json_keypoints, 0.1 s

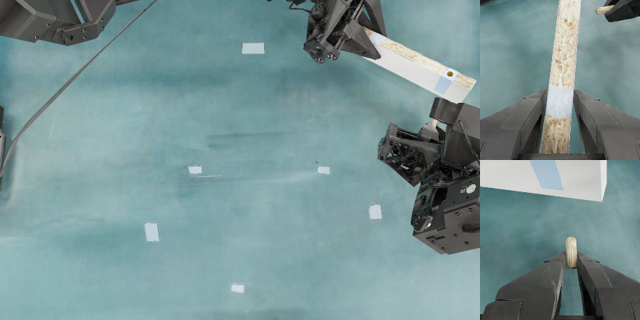R 57 -289 43, 79 -29 -54, -34 -94 -1, 6. L 173 -203 69, -44 -76 -48, -87 49 2, 16. Camera -139 2 687, 22 1 -98, 0 -100 0
{"right": {"points": [-38.3, -254.4, 107.5, 61.6, -276.3, 43.3, 52.6, -301.1, 43.1]}, "left": {"points": [225.1, -111.5, 126.5, 157.0, -193.9, 69.1, 188.7, -211.7, 68.5]}}

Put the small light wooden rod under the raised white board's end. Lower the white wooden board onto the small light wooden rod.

{"right": {"points": [-36.9, -256.7, 106.9, 62.6, -282.5, 44.1, 55.6, -301.2, 44.0]}, "left": {"points": [225.1, -111.6, 126.8, 164.2, -198.0, 69.2, 181.6, -207.8, 68.9]}}
